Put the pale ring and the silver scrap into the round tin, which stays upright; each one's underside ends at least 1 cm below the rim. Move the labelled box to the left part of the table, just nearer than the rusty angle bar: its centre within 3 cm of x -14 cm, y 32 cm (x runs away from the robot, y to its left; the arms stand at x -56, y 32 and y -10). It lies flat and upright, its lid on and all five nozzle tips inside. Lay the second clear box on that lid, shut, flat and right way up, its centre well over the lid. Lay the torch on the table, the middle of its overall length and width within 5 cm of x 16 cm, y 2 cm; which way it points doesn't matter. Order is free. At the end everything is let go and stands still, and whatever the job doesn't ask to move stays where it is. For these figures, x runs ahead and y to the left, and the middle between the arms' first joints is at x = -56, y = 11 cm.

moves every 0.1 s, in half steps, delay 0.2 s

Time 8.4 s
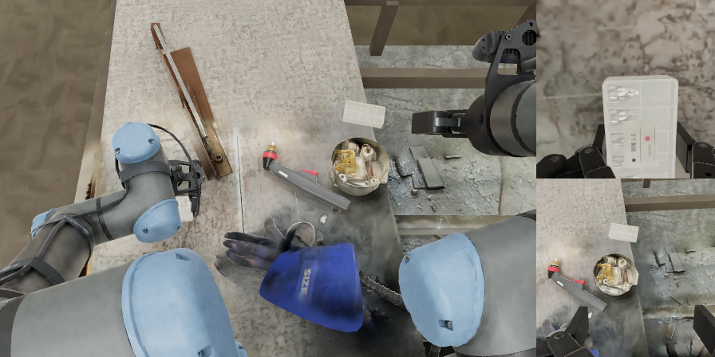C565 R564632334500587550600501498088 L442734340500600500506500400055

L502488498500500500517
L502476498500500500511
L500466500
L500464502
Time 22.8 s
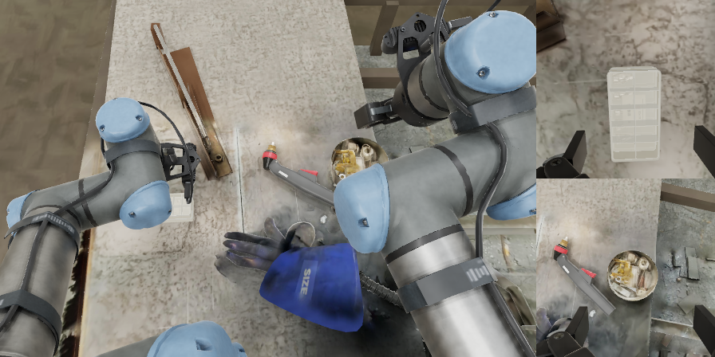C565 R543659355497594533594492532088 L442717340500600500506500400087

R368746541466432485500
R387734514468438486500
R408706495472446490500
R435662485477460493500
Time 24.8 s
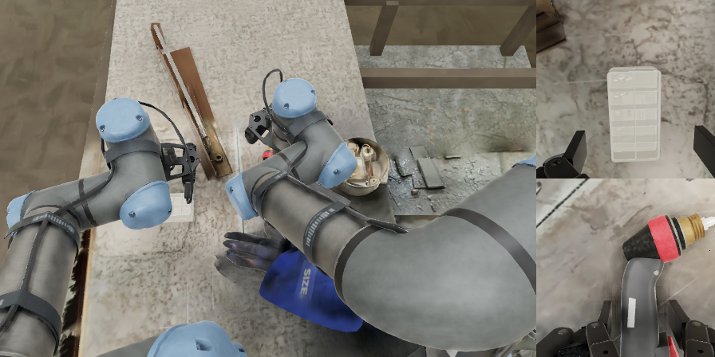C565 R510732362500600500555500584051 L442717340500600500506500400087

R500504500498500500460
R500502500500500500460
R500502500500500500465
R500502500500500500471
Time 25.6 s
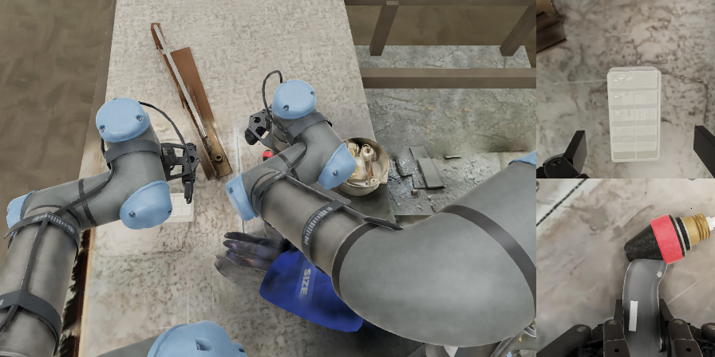C565 R510733362500600500555500584030 L442717340500600500506500400087

R498462502
R498462502
R498462502
R498464502
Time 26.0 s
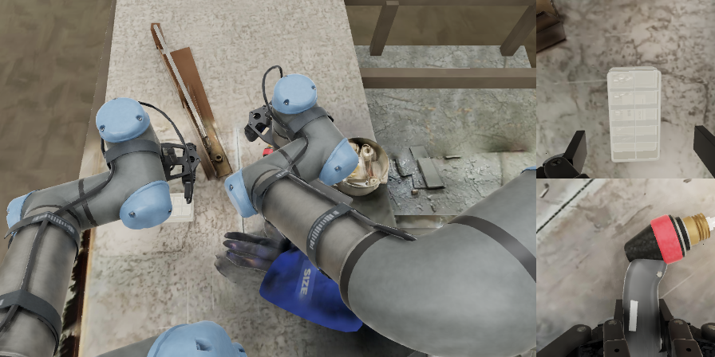C565 R510728361500600500555500584030 L442717340500600500506500400087

R498462502
R498472502
R498484502
R498496502
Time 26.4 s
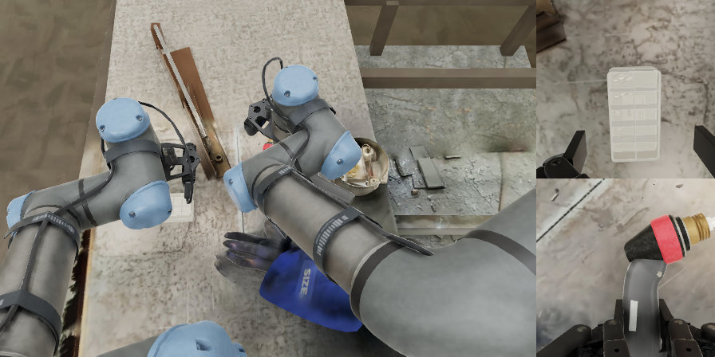C565 R510722362500600500555500584030 L442717340500600500506500400087

R498496502
R498496502
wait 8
R490496518
R468488559500500502490
R441482607501500506490
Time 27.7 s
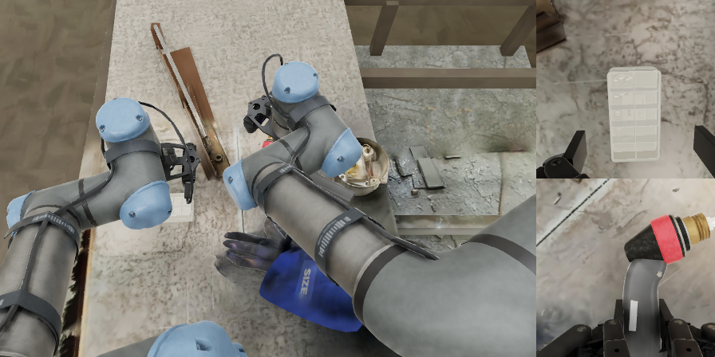C565 R509721362500600500555500584030 L442717340500600500506500400087

R427482638503500508490
R432486633503500508490
R455494595
R480500543
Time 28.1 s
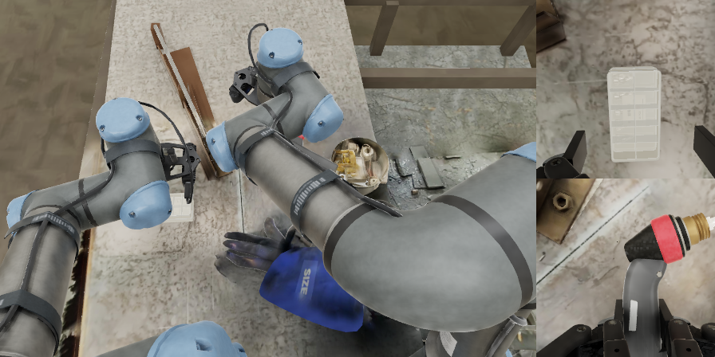C565 R497717384496600502555500583030 L442717340500600500506500400087

R495504511
R502504500
R502504500
R502504500
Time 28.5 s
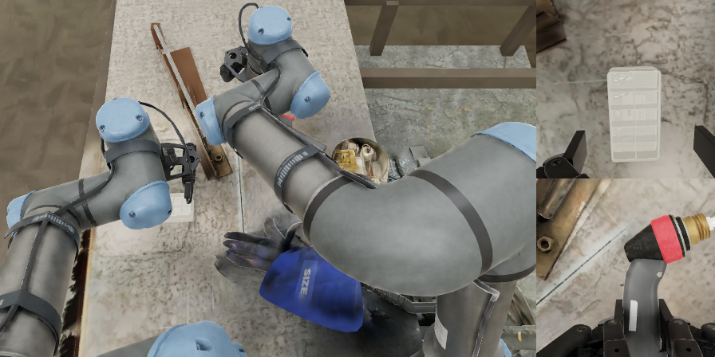C565 R495716390495600502555501583030 L442717340500600500506500400087

R500504500
R500504500
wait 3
R509514537
R533548621505500505490
R564586693507500507490
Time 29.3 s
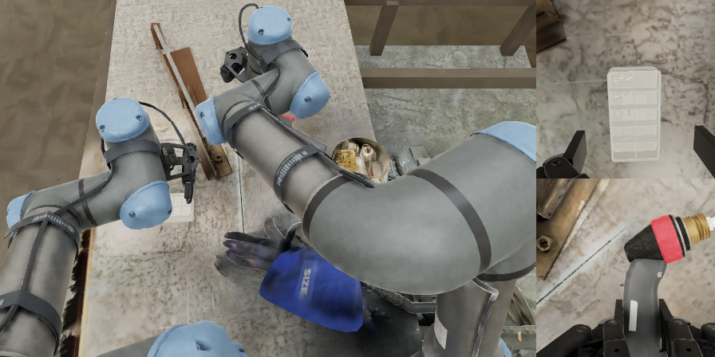C565 R495717390495600502555501584030 L442717340500600500506500400087

R572590680507500507490
R544554595
R516516524
hold
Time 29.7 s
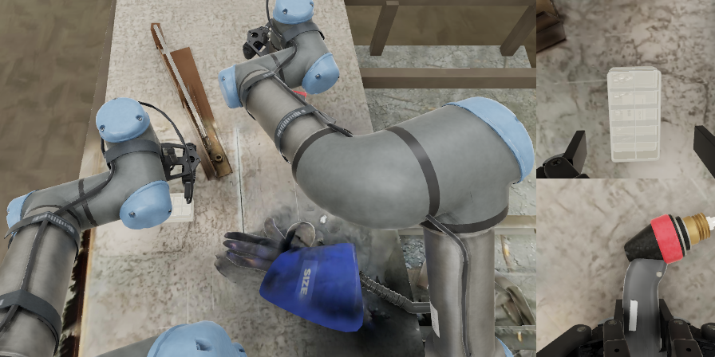C565 R504730417492600505555500584030 L442717340500600500506500400087

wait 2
R500506500
R498512500
R500518500
R500524498
R500520498
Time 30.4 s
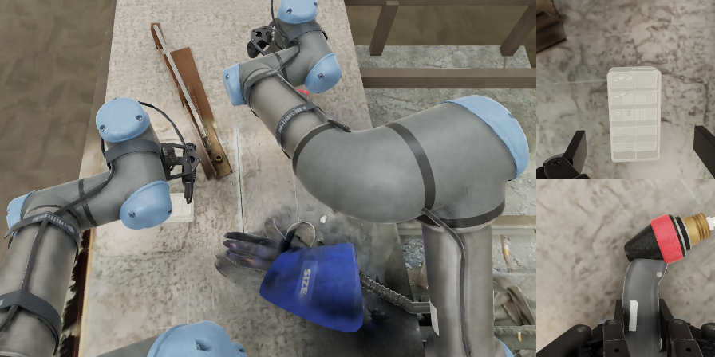C565 R505732419492599506555500584030 L442717340500600500506500400087

R500514498
R500506498500500500515
R500504498500500500515
R500492498500500500515
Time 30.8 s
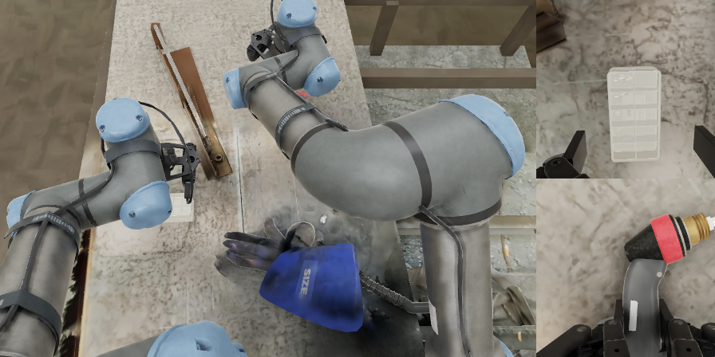C565 R505734419492599506555500584030 L442717340500600500506500400087

R500478498498500500510
R500468498
R500464500
R502466500
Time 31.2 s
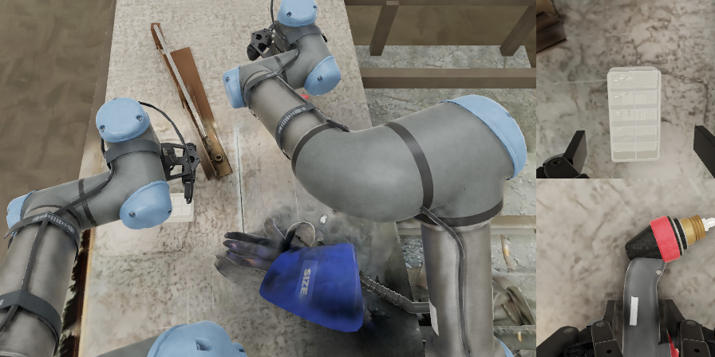C565 R505731419491599505555500584045 L442717340500600500506500400087

R500464502
R500464502
R500464500
R502476500
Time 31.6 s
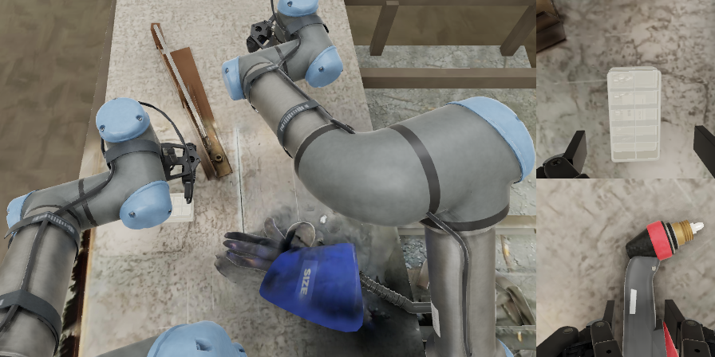C565 R505725419491599505555500584045 L442717340500600500506500400087

R500488500
hold
hold
hold
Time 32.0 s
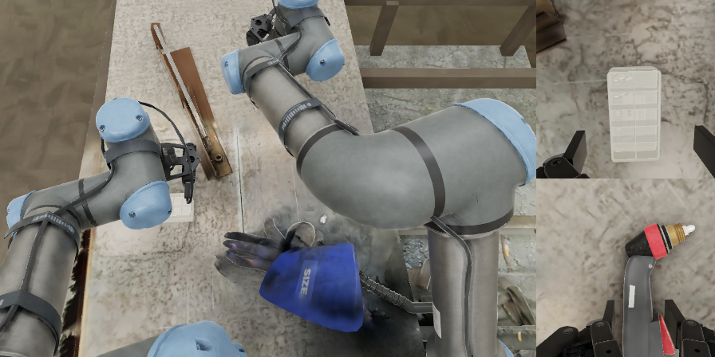C565 R505722419491599505555500584045 L442717340500600500506500400087

R503496493500502500500
R511490476500510500500
R521482451498520500500
R534474425496532499500
R542470401494540499500
R552468380493548497500
R559472364493552497500
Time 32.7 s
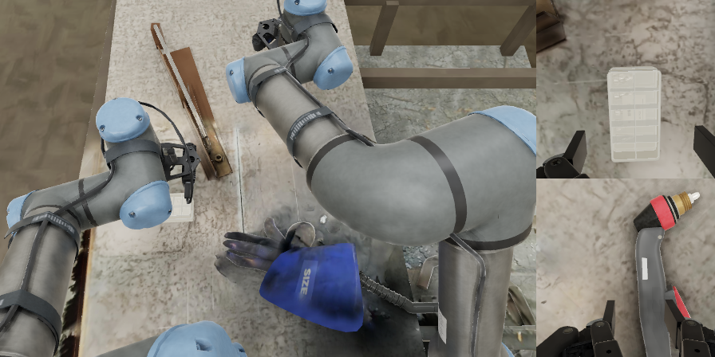C565 R509719409492600505566502575045 L442717340500600500506500400087

R566478351495556497500
R571486343495558497500
R570494341495558497500
R569502345495556497500
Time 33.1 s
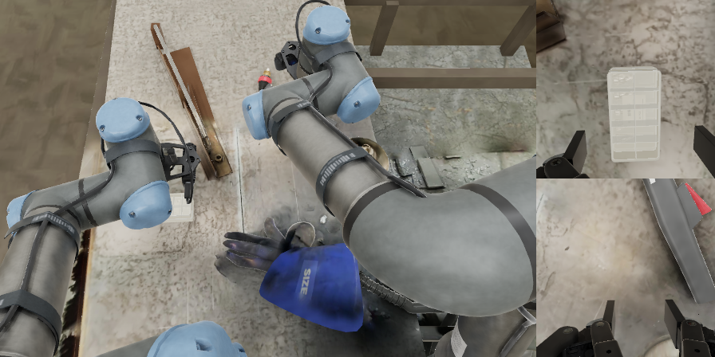C565 R522714381496600503589503546045 L442717340500600500506500400087

R566510353495552497500
R560514368497546496500
R551516390497538496500
R539516416497528496500
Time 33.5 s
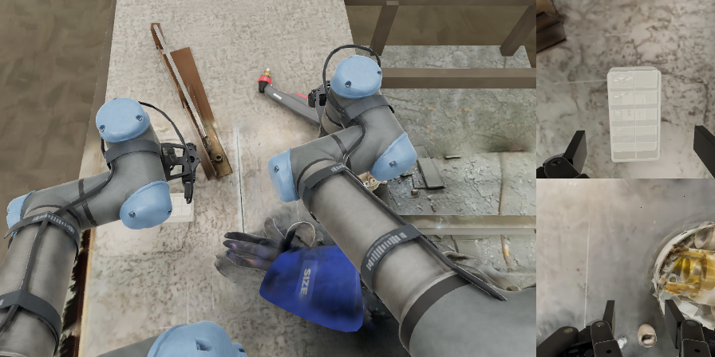C565 R534715354498600501599501514045 L442717340500600500506500400087

R523512448498518498500
R511506476500508498500
R503502493
hold
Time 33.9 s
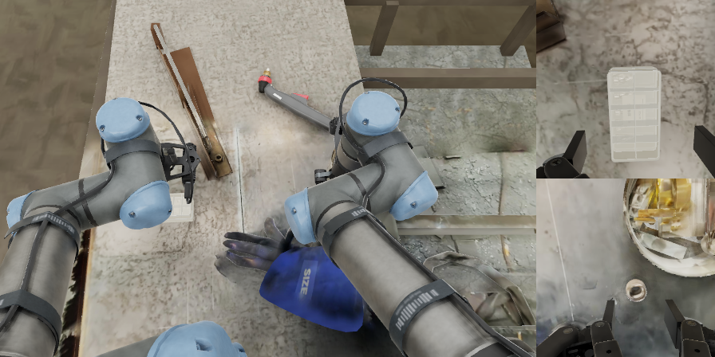C565 R539717343500600500600500501045 L442717340500600500506500400087

hold
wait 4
R500520500
R496554503
R496570503
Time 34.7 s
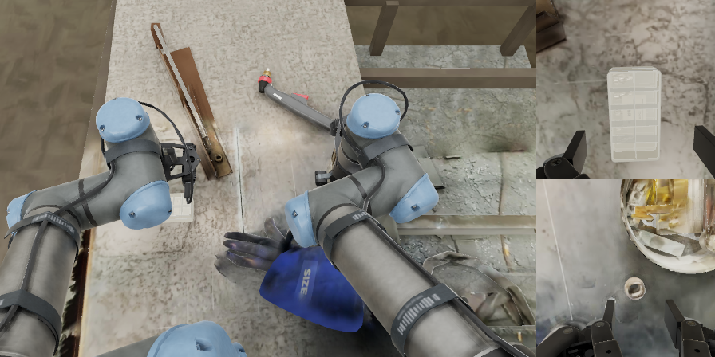C565 R539717343500600500600500500045 L442717340500600500506500400087

R498546500
R500514500
hold
hold
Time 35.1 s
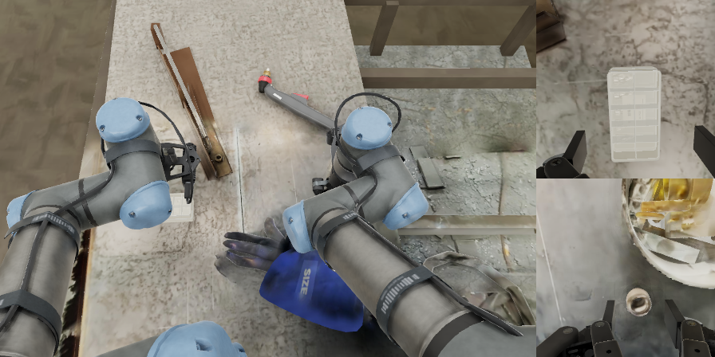C565 R538726343500600500600500500045 L442717340500600500506500400087

hold
R500512500
R500524500
R500532498
R500526498
R500522498
R502514500
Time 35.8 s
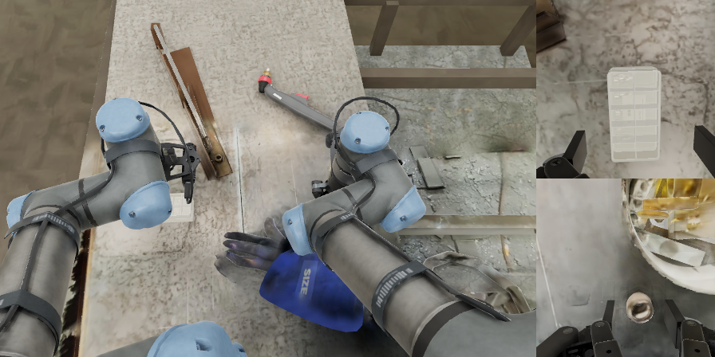C565 R538730343500600500600500500045 L442717340500600500506500400087

R502510500
R502504500500500500460
R500504500500500500460
R500504500500500500460
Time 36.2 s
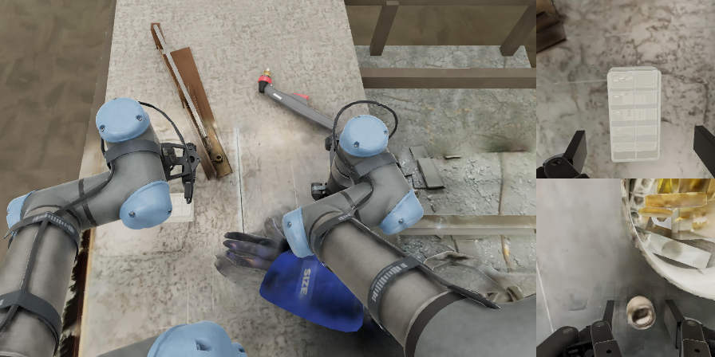C565 R538732343500600500600500500045 L442717340500600500506500400087

R500504500500500500471
R502502498498500500477
R502502498498500500477
R502490498498500500477
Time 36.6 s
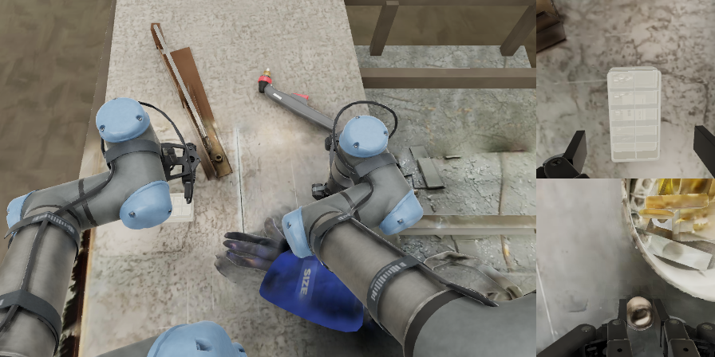C565 R538732343500600501600500500024 L442717340500600500506500400087

R500478498
R500466500
R500464502
R500466502
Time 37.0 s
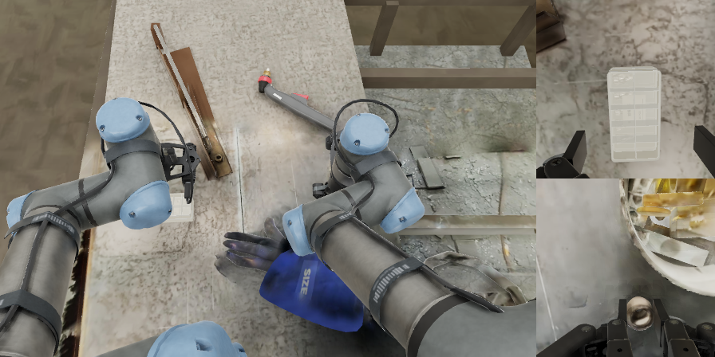C565 R539730343500600499600500500024 L442717340500600500506500400087

R500466500
R498466500
R498464502
R498464502
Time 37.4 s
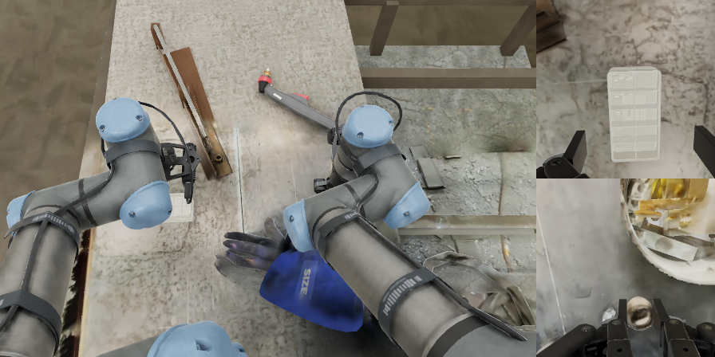C565 R539724343500600499600500500024 L442717340500600500506500400087

R500464502
R500466500
R500464502
R498464502
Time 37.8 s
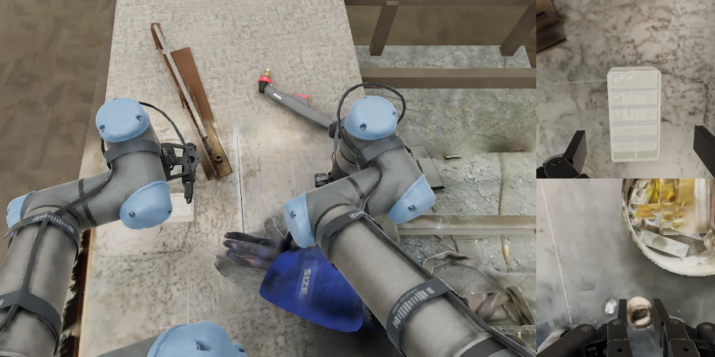C565 R539718343500600499600500500024 L442717340500600500506500400087

R498474502
R500488500
hold
hold
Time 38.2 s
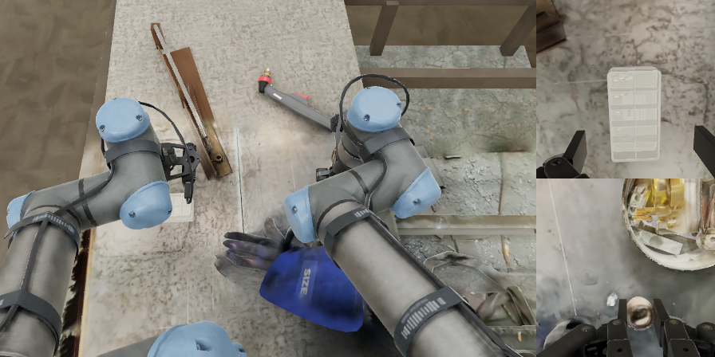C565 R539713343500600500600500500024 L442717340500600500506500400087

hold
R520496529500510500490
R564498584500530500490
R588502605500538500490
R562504570500526500490
R519502520500508500490
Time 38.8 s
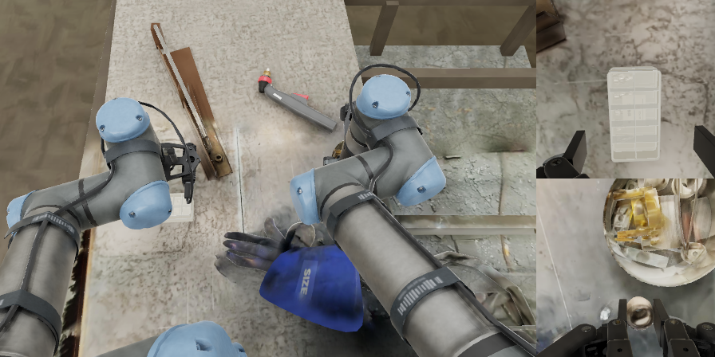C565 R545713351500600500600500490024 L442717340500600500506500400087

R498500500
hold
hold
hold
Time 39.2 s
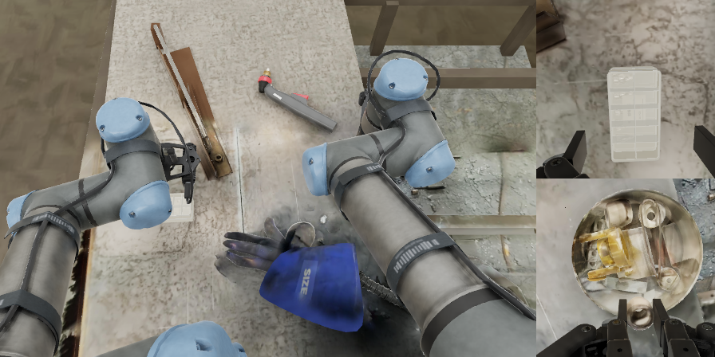C565 R550713357500600500598500483024 L442717340500600500506500400087

R500512500
R500524500
R500536500
R500536500
R500536500
R500536500
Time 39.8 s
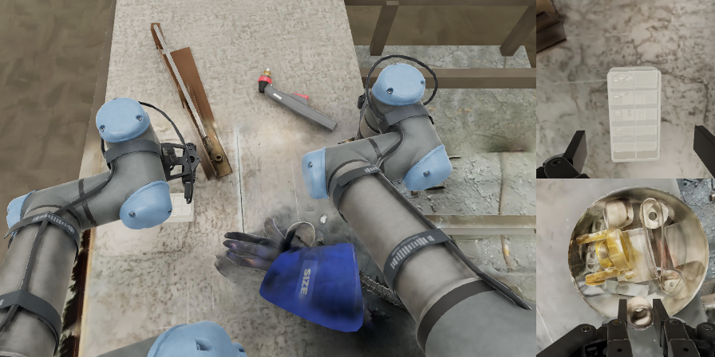C565 R550718357500600500598500483024 L442717340500600500506500400087

R500526498
R500520498
R500518500
R500518500
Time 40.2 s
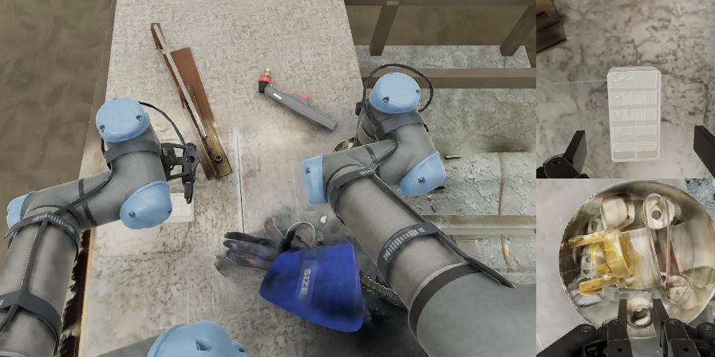C565 R550722357500600500598500483024 L442717340500600500506500400087

R502512500
R502506498500500500514
R500504500500500500508
R500490500500500500508
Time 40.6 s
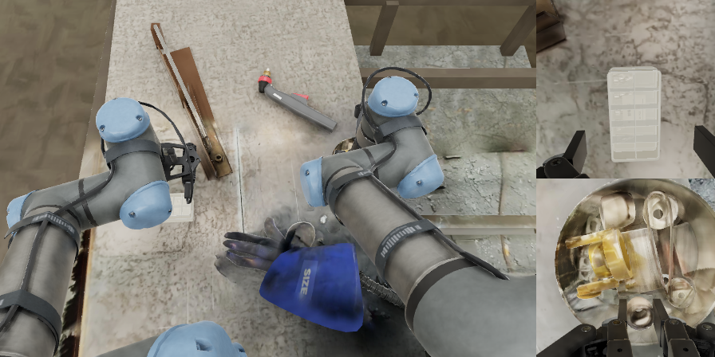C565 R550724357500600500598500483024 L442717340500600500506500400087

R500476500
R500466500
R500466500
R500466502
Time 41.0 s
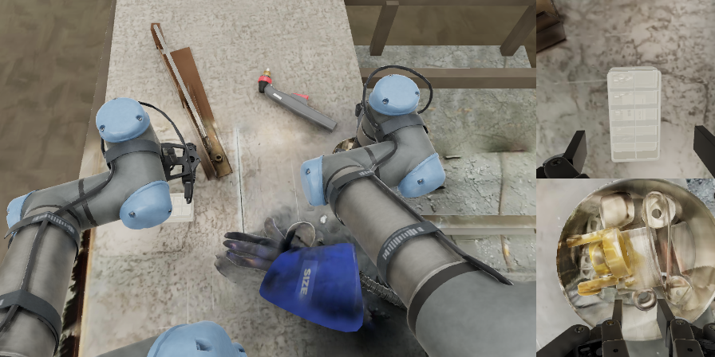C565 R550721357500600500598500483032 L442717340500600500506500400087

R500472502
R500472502
R500470500
R500464502
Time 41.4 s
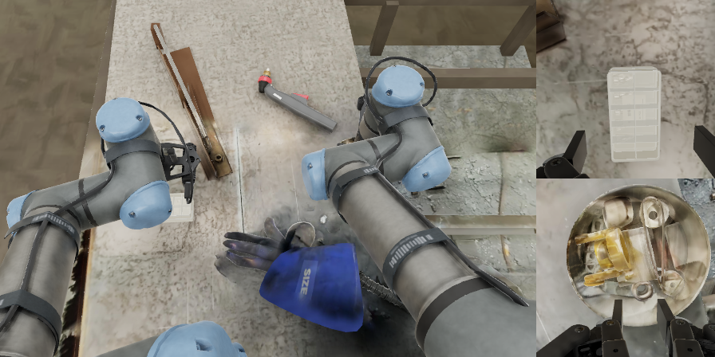C565 R550717357500600500598500483032 L442717340500600500506500400087

R500464502
R500466502
R500466500
R500476500
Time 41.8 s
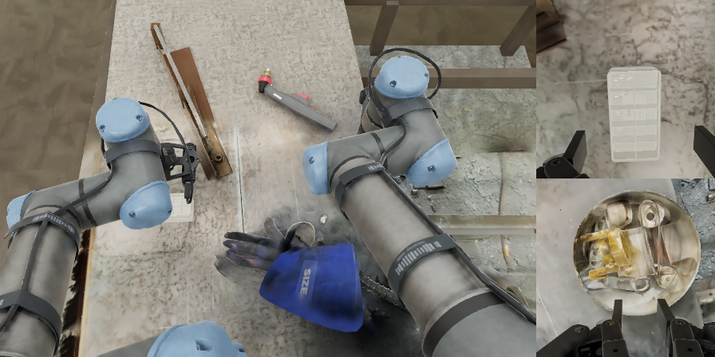C565 R550710357500600500598500483032 L442717340500600500506500400087

R500486500
hold
hold
hold
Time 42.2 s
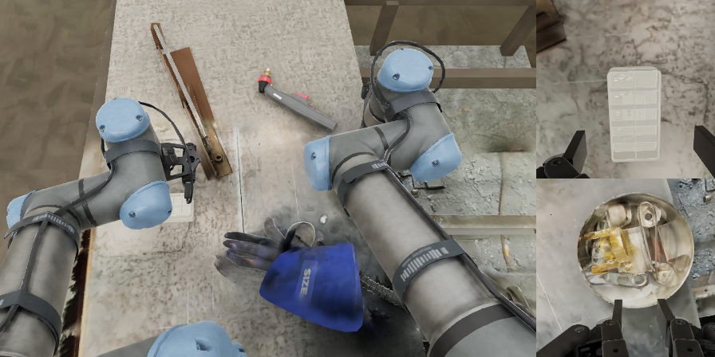C565 R550707357500600500598500483032 L442717340500600500506500400087

hold
R485510492
R453540464500508500500
R415576427500516500500
R401596397500524500500
R412590393500522500500
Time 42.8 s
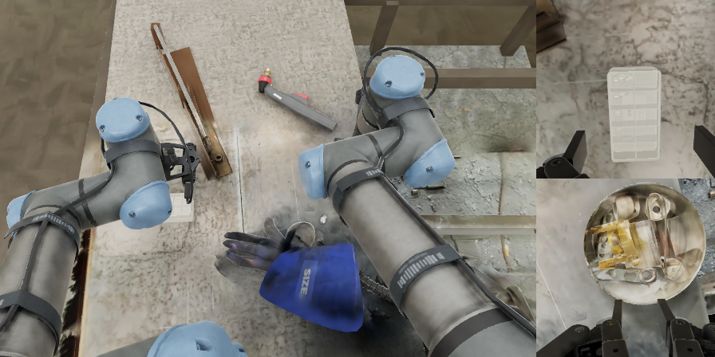C565 R545711353500600500598500480032 L442717340500600500506500400087

R444562419500516500500
R476530459500506500500
R495508491
hold
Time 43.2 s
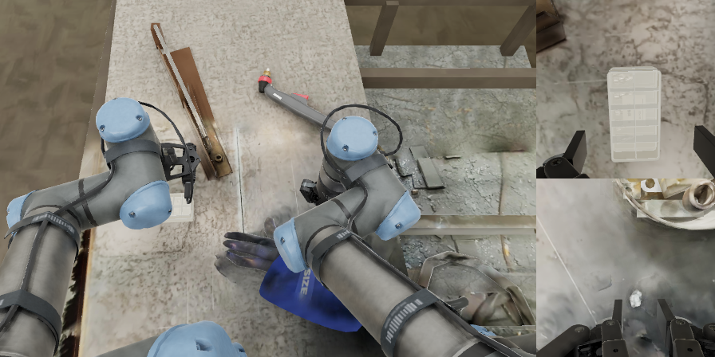C565 R531726336500600500595500468032 L442717340500600500506500400087

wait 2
R500514500500498500500
R500526500500494500500
R502536498500492500500
R502534498500492500500
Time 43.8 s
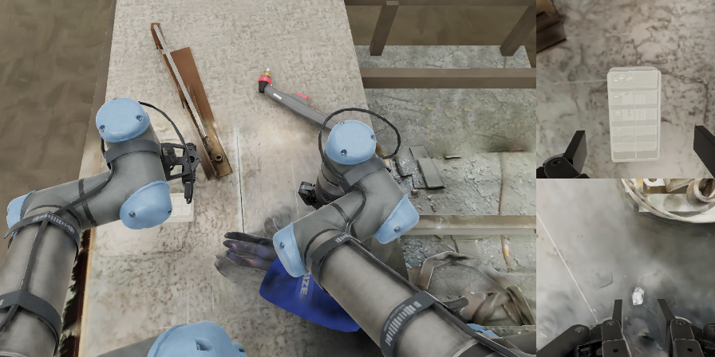C565 R531727336500600500595500469032 L442717340500600500506500400087

R502530498500494500500
R502526498
R502522498
R502516498
